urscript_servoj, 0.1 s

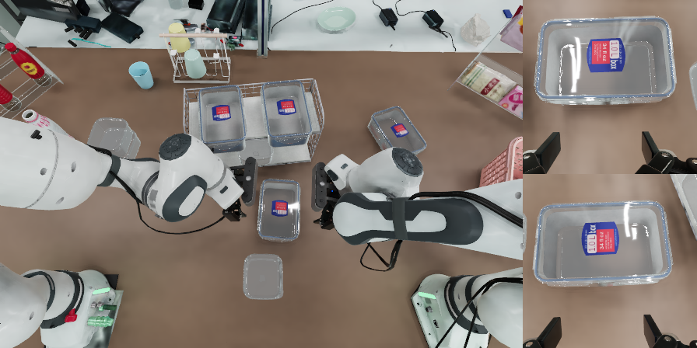R joints 19 -4 40 -157 54 166 -77, 249 -160 97, 3 34 -94, 100 -7 0, 88. L joints -29 11 -31 -143 -27 168 61, 267 58 97, -2 -35 -94, -100 6 0, 88. Camera 1 4 909, 40 1 -91, 1 -100 0
servoj([0.3237, -0.0770, 0.7046, -2.7363, 0.9368, 2.8891, -1.3457]) # right
rq_move(0) # right
servoj([-0.4997, 0.1991, -0.5474, -2.4927, -0.4665, 2.9319, 1.0717]) # left
rq_move(1) # left

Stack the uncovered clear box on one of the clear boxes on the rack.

servoj([0.3213, -0.0268, 0.7123, -2.7234, 0.9313, 2.9298, -1.3490]) # right
rq_move(2) # right
servoj([-0.5180, 0.2316, -0.5326, -2.4832, -0.4453, 2.9555, 1.0562]) # left
rq_move(2) # left
